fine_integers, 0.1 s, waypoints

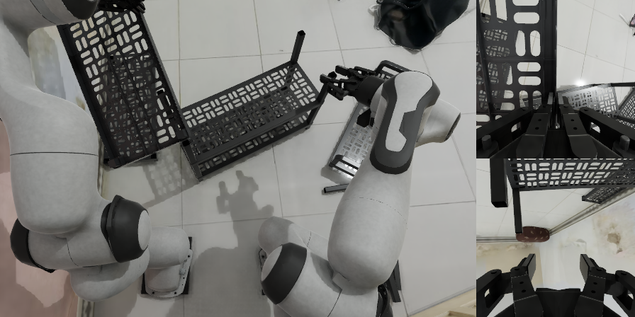R 466 -307 490, 70 59 -40, -60 79 13, 55. L 531 203 656, 39 -18 -90, 28 -91 30, 4. Camera -50 -39 1190, 35 0 -94, 1 -100 1
46581,-30655,49041,-5561,19449,5481,5471,53092,20265,65554,28004,4921,5224,366

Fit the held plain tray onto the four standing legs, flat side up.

43550,-25246,53587,-5817,19308,6632,5497,50373,15852,69136,25600,6733,7202,0
